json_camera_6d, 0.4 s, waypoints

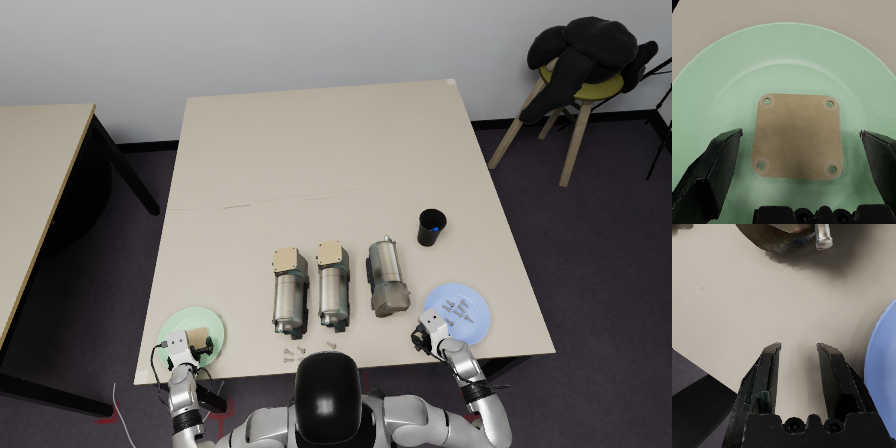R 221 301 1110, -38 -3 92, 81 -49 32, 25. L -397 331 1138, -17 -31 93, 97 -22 10, 81. Camera 1174, -2 -52 -85
{"right": {"position": [0.221, 0.301, 1.110], "rotation": [-0.440, -0.873, -0.210, 0.813, -0.486, 0.320], "gripper": 0.025}, "left": {"position": [-0.397, 0.331, 1.138], "rotation": [-0.178, -0.922, -0.343, 0.969, -0.225, 0.102], "gripper": 0.081}}

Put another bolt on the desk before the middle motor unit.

{"right": {"position": [0.342, 0.284, 1.137], "rotation": [-0.430, -0.878, -0.213, 0.832, -0.476, 0.284], "gripper": 0.026}, "left": {"position": [-0.397, 0.331, 1.138], "rotation": [-0.177, -0.922, -0.344, 0.969, -0.224, 0.103], "gripper": 0.082}}
